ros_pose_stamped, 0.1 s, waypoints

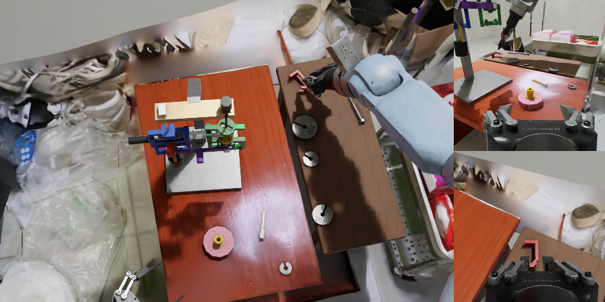R 659 -256 54, 44 25 -86, 50 -87 0, 21. L 240 105 87, 49 -80 -35, -86 -52 -1, 79. Camera 108 6 1352, 30 -4 -95, -13 -99 0
right_pose: {position: {x: 0.6591, y: -0.2558, z: 0.0543}, orientation: {x: -0.933, y: -0.248, z: -0.252, w: 0.069}}
right_gripper: {position: 0.0208}
left_pose: {position: {x: 0.2402, y: 0.1047, z: 0.0867}, orientation: {x: 0.714, y: -0.405, z: 0.499, w: 0.278}}
left_gripper: {position: 0.0794}

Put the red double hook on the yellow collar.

right_pose: {position: {x: 0.6610, y: -0.2584, z: 0.0548}, orientation: {x: -0.933, y: -0.248, z: -0.252, w: 0.066}}
right_gripper: {position: 0.0200}
left_pose: {position: {x: 0.2399, y: 0.1045, z: 0.0871}, orientation: {x: 0.715, y: -0.404, z: 0.499, w: 0.278}}
left_gripper: {position: 0.0798}
